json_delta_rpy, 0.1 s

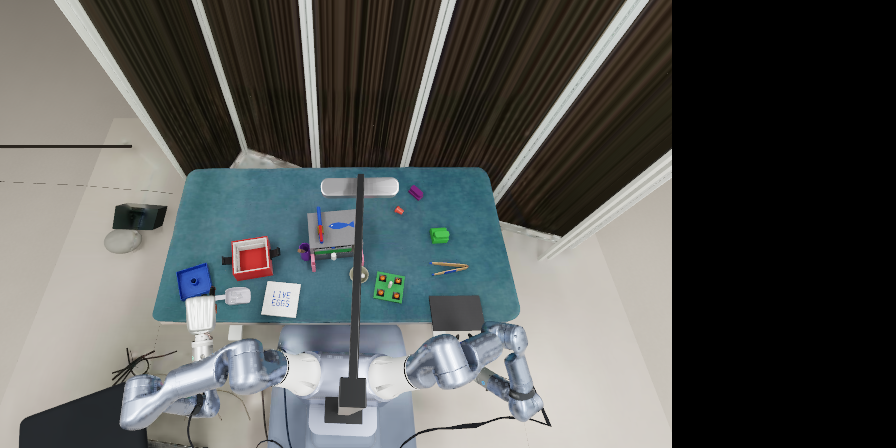R 154 -421 39, 88 -44 -16, 9 50 -86, 45, tips -24 93 114, -39 130 134, -34 78 77, -48 82 65, -65 81 58. L 218 418 230, 64 1 -77, 77 2 64, 37, tips -5 96 119, 12 124 147, 13 81 72, 32 79 72, 49 80 66. Camera -114 24 1347, 48 1 -88, 2 -100 0

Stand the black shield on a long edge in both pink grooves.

{"right": {"position": {"x": -0.3, "y": 0.1, "z": -5.4}, "rotation": {"roll": -4.7, "pitch": -0.3, "yaw": 4.7}, "grip": 0.41}, "left": {"grip": 0.38}}
